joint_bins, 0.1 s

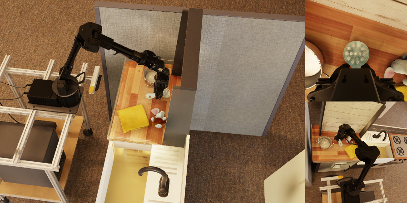R joints 8 26 10 1 58 -8, 344 53 33, -2 -1 -100, 30 -95 0, 20. Camera 449 -798 1209, -8 57 -82, 99 15 0

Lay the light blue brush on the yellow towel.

128 128 129 128 127 128 0
